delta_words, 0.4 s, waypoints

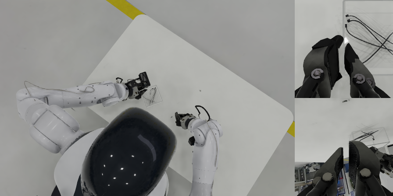R 148 1362 175, -38 84 38, -87 -20 -44, 6. L -18 1395 317, 64 72 25, 35 1 -94, 1. Camera 1454, 0 98 19, 100 0 0

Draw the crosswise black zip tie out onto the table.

R left 37 down 3 away 24 tipaway 0 close 6 L right 50 up 12 near 21 tipaway 7 cw 2 tipleft 2 close 1
